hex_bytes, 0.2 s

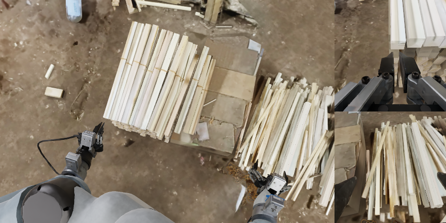R 380 1089 118, 35 55 76, 91 0 -42, 101. L -246 1081 270, 24 48 84, 96 0 -27, 8. Camera 1330, 0 96 28, 100 0 0

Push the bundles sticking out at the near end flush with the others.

8008008008008008000008908076AD7FB807803821
